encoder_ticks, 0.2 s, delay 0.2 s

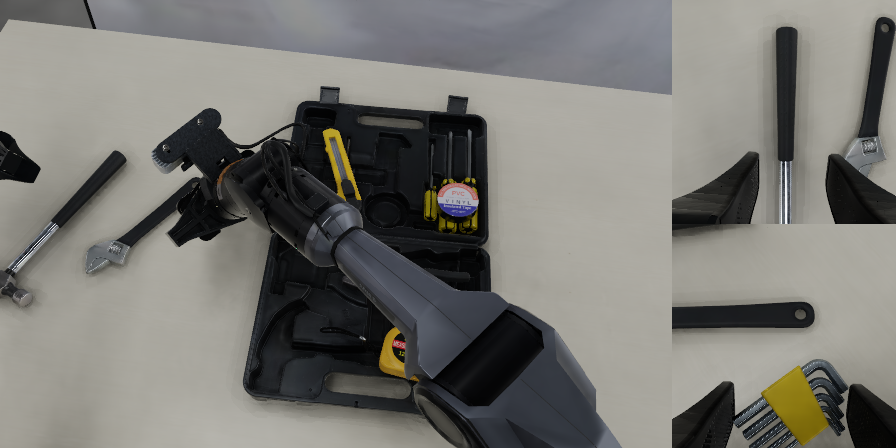R joints 45 150 -134 -2 42 -2, 403 214 74, 41 45 -79, 80 -60 7, 59. L joints 31 113 -84 -26 64 64, 380 443 121, 28 -29 -91, -36 -92 18, 37. Camera -7 -2 715, 52 9 -85, 17 -99 0
2561,3752,519,2025,2527,2026,59,2399,3332,1097,1756,2776,2779,37

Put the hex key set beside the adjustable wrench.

2593,3816,471,1982,2527,2092,52,2399,3332,1097,1756,2776,2779,38
